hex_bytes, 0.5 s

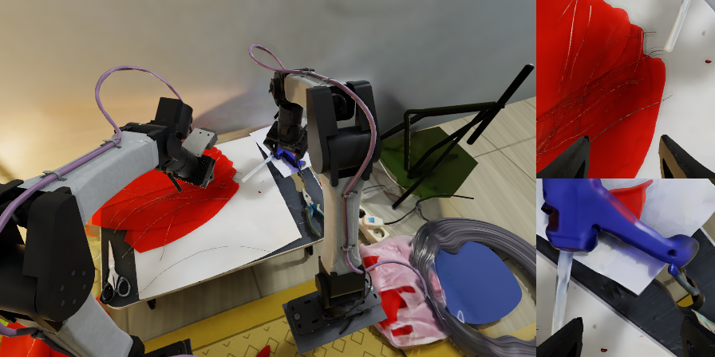R 54 617 552, -1 100 3, 91 2 -41, 63. L -161 564 443, 17 89 42, 93 -2 -36, 45. Camera 693, 0 80 61, 100 -1 0

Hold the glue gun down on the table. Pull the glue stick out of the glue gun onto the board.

9206818217E3825A074C895D943A7972C8009859F4
